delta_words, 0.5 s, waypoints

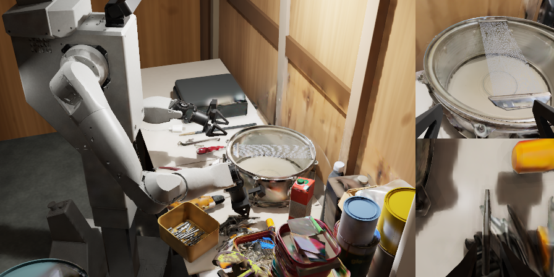R 150 1349 1443, 33 94 1, 5 0 -100, 23. L 76 1157 1772, 93 36 -13, -13 -2 -99, 89. Camera 1383, 0 56 83, 100 0 0

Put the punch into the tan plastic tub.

R right 3 down 6 away 2 tipright 1 open 1 L right 1 up 1 near 2
